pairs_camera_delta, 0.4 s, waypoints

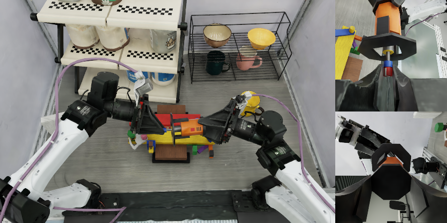R 104 42 747, -92 -33 23, 1 53 85, 58. L -20 47 734, 97 18 18, 8 48 -88, 14. Camera 953, -1 -53 -85

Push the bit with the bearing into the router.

R: position x=+0 y=+0 z=+0 grip=-40 | L: position x=+7 y=+0 z=+0 rotation rx=-0.3 ry=+0.3 rz=+0.2 grip=-14
